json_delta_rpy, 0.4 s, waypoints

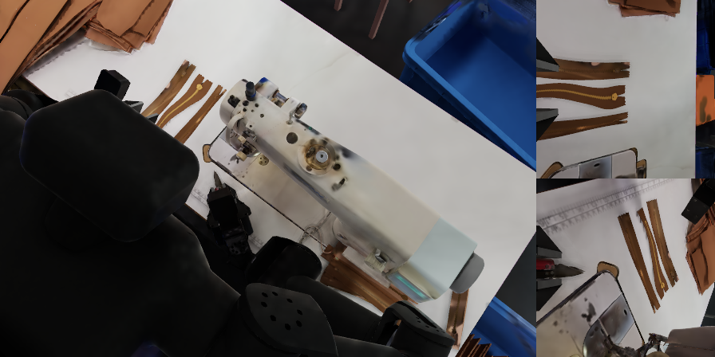R 189 23 17, 44 70 -57, 85 -53 0, 20. L 214 239 93, 68 0 -73, 0 -100 0, 36. Camera 49 -217 1093, 21 16 -97, 62 -79 0

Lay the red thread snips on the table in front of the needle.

{"right": {"position": {"x": 0.4, "y": 4.6, "z": -1.0}, "rotation": {"roll": 0.7, "pitch": -0.3, "yaw": 0.5}, "grip": 0.35}, "left": {"position": {"x": 0.0, "y": -0.1, "z": 0.0}, "grip": 0.34}}
